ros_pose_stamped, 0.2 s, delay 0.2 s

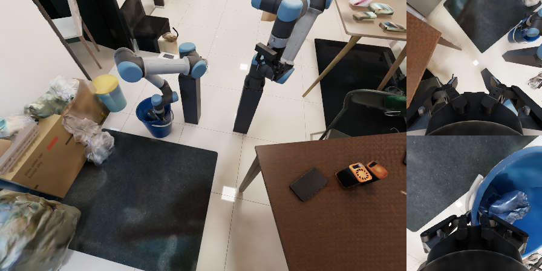R 283 -432 -441, -7 -9 -99, -60 -79 11, 13. L 340 247 221, 4 -2 -100, -63 -78 -1, 85. Camera 1096 117 830, -50 -12 -86, -23 97 0
right_pose: {position: {x: 0.2827, y: -0.4324, z: -0.4407}, orientation: {x: 0.946, y: -0.321, z: -0.019, w: 0.052}}
right_gripper: {position: 0.0126}
left_pose: {position: {x: 0.3397, y: 0.2475, z: 0.2212}, orientation: {x: 0.942, y: -0.335, z: 0.019, w: 0.002}}
left_gripper: {position: 0.0849}

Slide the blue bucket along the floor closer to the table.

right_pose: {position: {x: 0.3040, y: -0.4102, z: -0.4386}, orientation: {x: 0.945, y: -0.321, z: -0.017, w: 0.054}}
right_gripper: {position: 0.0003}
left_pose: {position: {x: 0.3467, y: 0.2447, z: 0.1928}, orientation: {x: 0.945, y: -0.325, z: 0.034, w: 0.006}}
